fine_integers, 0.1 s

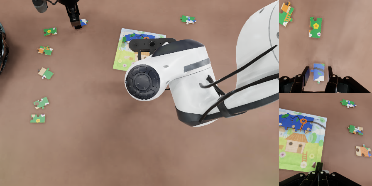R 361 -87 19, 44 -15 -88, -1 -99 16, 0. L 534 185 24, -5 1 -100, 96 28 -5, 43. Camera -4 -24 866, 33 0 -94, 3 -100 1
36113,-8674,1916,29014,406,6774,0,53426,18508,2401,-18541,-24803,388,4256

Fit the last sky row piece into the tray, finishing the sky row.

36110,-8650,1916,29020,410,6779,5,53281,17769,1755,-18751,-24687,739,4325
